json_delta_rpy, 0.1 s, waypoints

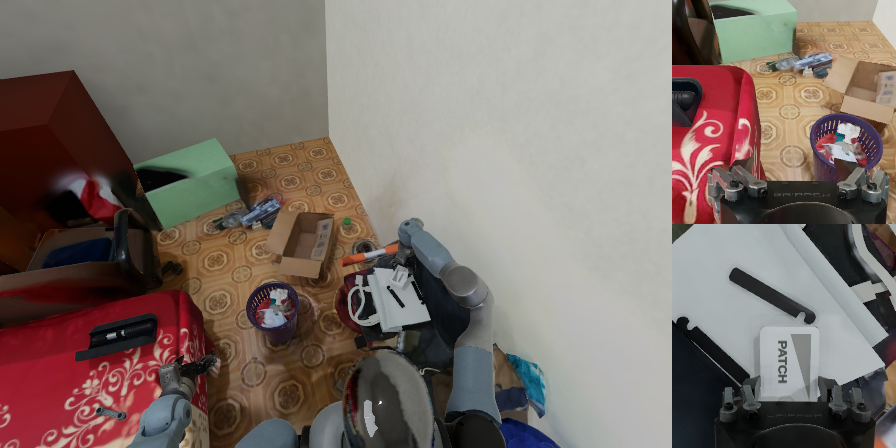R 663 -242 505, 2 -3 -100, 57 82 -1, 63. L 301 506 694, 73 15 -67, 19 -98 -1, 88. Camera -67 77 1722, 65 -3 -76, -5 -100 -1

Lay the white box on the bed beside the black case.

{"right": {"position": {"x": -27.8, "y": 41.6, "z": 50.0}, "rotation": {"roll": 2.1, "pitch": 2.0, "yaw": -7.2}, "grip": 0.43}, "left": {"position": {"x": 35.6, "y": -82.0, "z": -10.0}, "rotation": {"roll": -0.1, "pitch": -1.2, "yaw": -19.1}, "grip": 0.86}}
